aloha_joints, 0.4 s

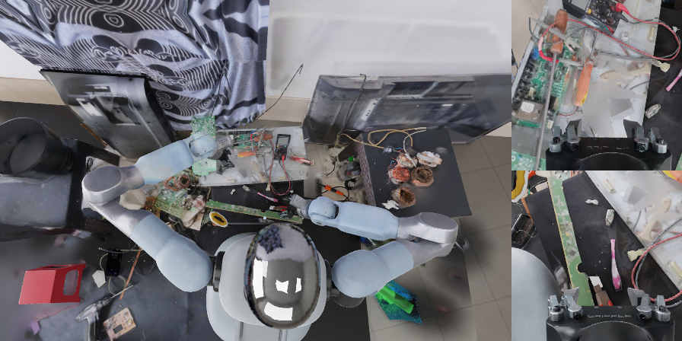R joints 0 29 -73 129 60 -41 12, 277 -55 97, 19 44 -88, 93 -37 1, 70. L joints -35 -32 86 -103 -55 41 26, 466 185 152, 16 -28 -95, -93 -36 -5, 61. Camera 43 49 1340, 31 2 -95, 7 -100 0
[-0.609, -0.561, 1.506, -1.792, -0.965, 0.724, 0.462, 0.59, 0.008, 0.511, -1.278, 2.249, 1.053, -0.715, 0.207, 0.68]

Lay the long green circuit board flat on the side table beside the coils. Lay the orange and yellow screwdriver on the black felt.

[-0.684, -0.757, 1.613, -1.618, -0.931, 0.681, 0.605, 0.52, 0.244, 0.793, -1.530, 2.157, 1.222, -0.726, 0.304, 0.62]
